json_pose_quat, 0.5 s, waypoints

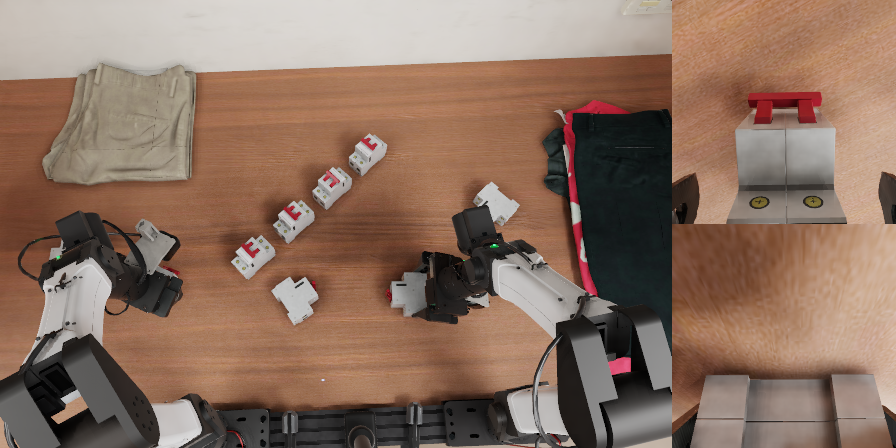R 222 -127 22, 1 50 -87, -100 5 1, 76. L 249 349 51, 16 -9 -98, -42 -91 1, 85. Camera 28 24 904, 36 0 -93, -4 -100 -1
{"right": {"position": [0.222, -0.127, 0.022], "rotation": [0.182, -0.667, 0.700, 0.182], "gripper": 0.076}, "left": {"position": [0.249, 0.349, 0.051], "rotation": [0.026, 0.972, -0.216, 0.087], "gripper": 0.085}}

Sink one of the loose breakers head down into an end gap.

{"right": {"position": [0.243, -0.122, 0.089], "rotation": [0.226, -0.717, 0.645, 0.136], "gripper": 0.065}, "left": {"position": [0.261, 0.373, 0.130], "rotation": [-0.039, 0.961, -0.177, 0.208]}}
